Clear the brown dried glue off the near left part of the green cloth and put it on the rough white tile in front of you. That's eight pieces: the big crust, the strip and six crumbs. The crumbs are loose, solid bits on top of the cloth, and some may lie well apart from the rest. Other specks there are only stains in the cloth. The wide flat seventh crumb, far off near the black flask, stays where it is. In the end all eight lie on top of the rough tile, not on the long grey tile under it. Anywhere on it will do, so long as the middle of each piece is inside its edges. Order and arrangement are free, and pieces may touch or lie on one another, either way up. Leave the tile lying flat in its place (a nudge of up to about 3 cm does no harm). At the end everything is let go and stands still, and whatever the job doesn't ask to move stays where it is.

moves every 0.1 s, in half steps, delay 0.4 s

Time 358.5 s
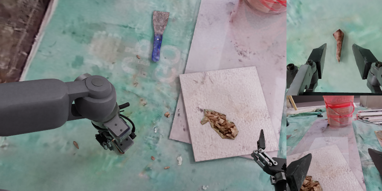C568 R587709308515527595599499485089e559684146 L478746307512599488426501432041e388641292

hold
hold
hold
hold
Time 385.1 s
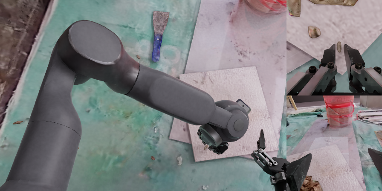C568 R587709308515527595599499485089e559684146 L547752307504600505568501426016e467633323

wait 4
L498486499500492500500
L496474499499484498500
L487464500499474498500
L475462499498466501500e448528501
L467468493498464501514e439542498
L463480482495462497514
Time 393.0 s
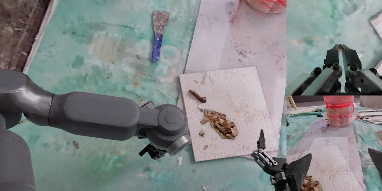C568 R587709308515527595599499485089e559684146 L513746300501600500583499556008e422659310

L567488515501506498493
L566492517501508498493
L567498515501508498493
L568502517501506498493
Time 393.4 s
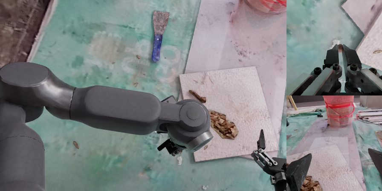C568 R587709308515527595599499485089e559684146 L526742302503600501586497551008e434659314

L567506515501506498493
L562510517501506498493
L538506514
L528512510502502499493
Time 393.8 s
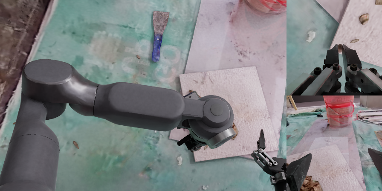C568 R587709308515527595599499485089e559684146 L539742304505600501589495546008e445660315

L531516507502504499493
L530518503
L522516504500502500493
L511508503
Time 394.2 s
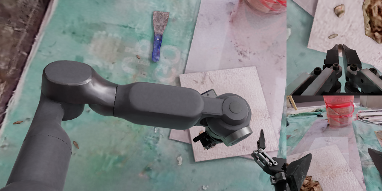C568 R587709308515527595599499485089e559684146 L550744307506600502590493542008e455661315

L506510500
L506512500
L506514500500502500493
L506514500
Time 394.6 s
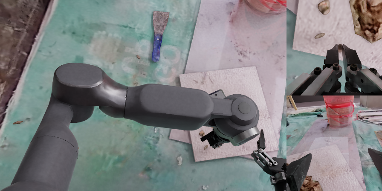C568 R587709308515527595599499485089e559684146 L555747308507600502591493540008e460662314

L504514501500502500493
L506514500
L504508501
L502502499502502499514
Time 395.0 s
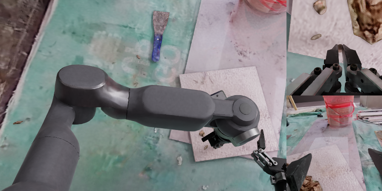C568 R587709308515527595599499485089e559684146 L556750308507600502591492540008e461663314

L502500499502502499514
L499498498500500500511
L499498498
hold
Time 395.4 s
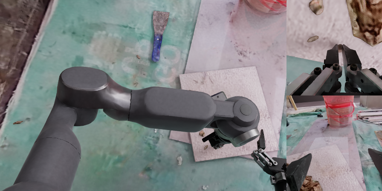C568 R587709308515527595599499485089e559684146 L557752308507600502592492539009e461664313

hold
hold
hold
hold
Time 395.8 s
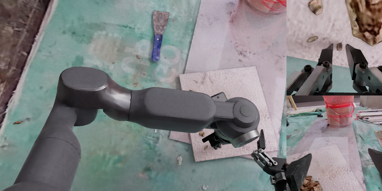C568 R587709308515527595599499485089e559684146 L557752308507600503592492539020e461664313

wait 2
L496482507
L491464513
L483456532500498500500
L471460542
L464470553500496500511
L464476553500496500511
L462482553500496500508
L461484556
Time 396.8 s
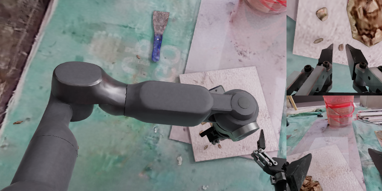C568 R587709308515527595599499485089e559684146 L553746311506600502592493539020e458661315

L461488556501496502500
L461492558
L459494558501496502500
L458496561
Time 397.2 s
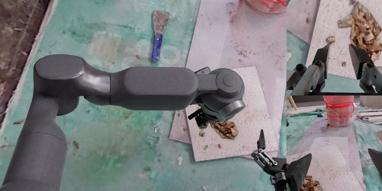C568 R587709308515527595599499485089e559684146 L544741323506600501591494541031e449657317

L460496560500496500500e472502496
L459498558e473506494
L458502555498494501500
L456504555499494502500
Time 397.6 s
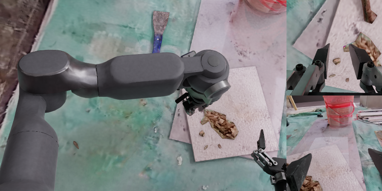C568 R587709308515527595599499485089e559684146 L536740333504600502590495543031e444655318

L457504557
L458502561500496500500
L458504561
L458504561501494502500e490508495
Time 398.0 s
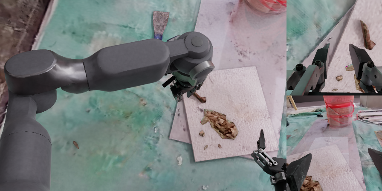C568 R587709308515527595599499485089e559684146 L528740344504600501589496545031e438655317

L457504559501494502500e494510495
L460508554
L456512555498496501500
L455510558499494502500
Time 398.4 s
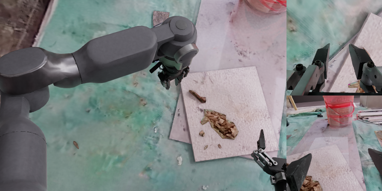C568 R587709308515527595599499485089e559684146 L519741355503600501588497547031e435653317

L455508560501494502500
L459508558500494500500e506508498
L459512557e510512497
L461516550498494501500
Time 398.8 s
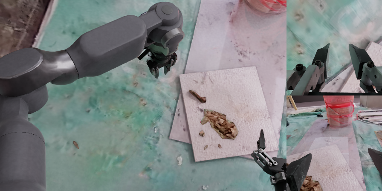C568 R587709308515527595599499485089e559684146 L509743367501600500587499549031e434654316

L476512532
L482508529
L483508532
L478508532
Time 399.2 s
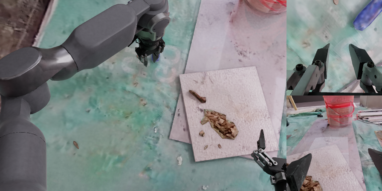C568 R587709308515527595599499485089e559684146 L501745378501600499586500552031e435654316

L482506524501496502500
L492504515e512510498
L495506512e511512496
L498510507
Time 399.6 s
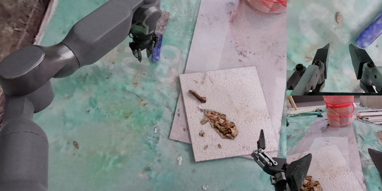C568 R587709308515527595599499485089e559684146 L496747383501600499585500552031e437655317

L494512508
L495510510
L493510511
L493510511
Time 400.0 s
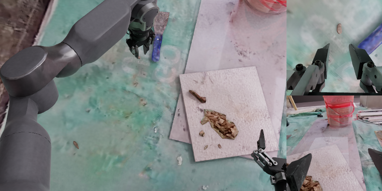C568 R587709308515527595599499485089e559684146 L495748386500600499584500553031e439655317

L496506507
L499504504
L502502501
hold
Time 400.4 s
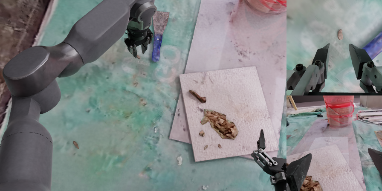C568 R587709308515527595599499485089e559684146 L493750387500600499584500554031e440656317

hold
L501504504500498500493
L499510504500494500493
L497512505500492500495
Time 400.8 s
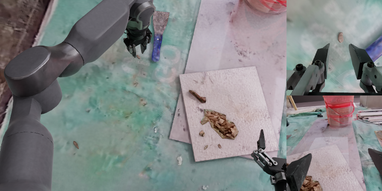C568 R587709308515527595599499485089e559684146 L493751388500600499584500554031e440656317

L495514506500492500500
L497516503500492500500
L497514503501490502500
L499516502
L502516499
